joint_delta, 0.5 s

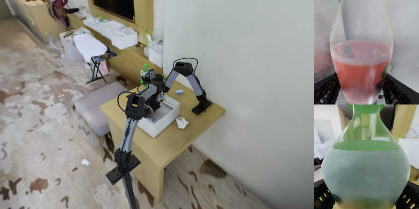R joints 29 123 56 69 34 0, 510 -231 146, 99 -10 4, -10 -99 -2, 90. L joints -69 130 119 -74 -15 19, 211 -16 97, 27 1 -96, -96 -5 -27, 74. Camera -546 628 1040, 54 -51 -67, -68 -73 0

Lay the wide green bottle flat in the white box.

R500501499495498500487 L508504479513510502485
